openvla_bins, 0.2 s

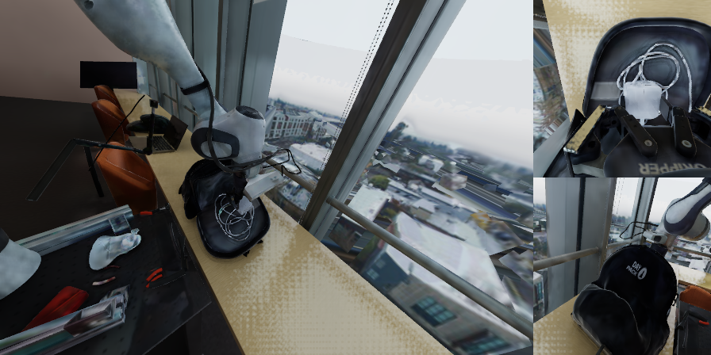R -92 99 576, -16 74 66, -71 38 -60, 56. Camera 522, 21 -85 -49

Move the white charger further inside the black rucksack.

130 132 139 128 129 128 45
